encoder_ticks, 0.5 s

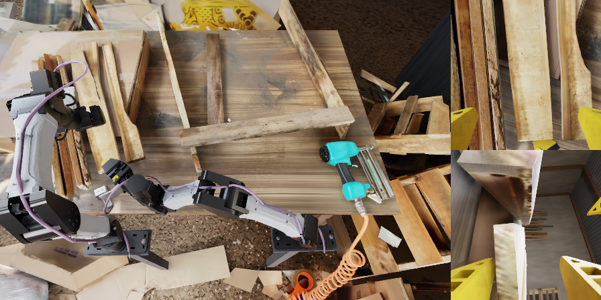R joints 76 152 105 50 23 -90, 228 344 126, 60 80 4, -1 -5 100, 59. L joints 13 79 84 -66 -3 -5, 313 392 257, 44 16 -88, 33 -94 0, 94. Camera -162 -50 903, 50 0 -87, -2 -100 -1
2911,3781,3244,2614,2310,1023,59,2200,2952,3003,1294,2016,1988,94

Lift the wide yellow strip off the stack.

2908,3836,3359,2503,2340,1027,17,2183,2911,2875,1497,1980,1969,94
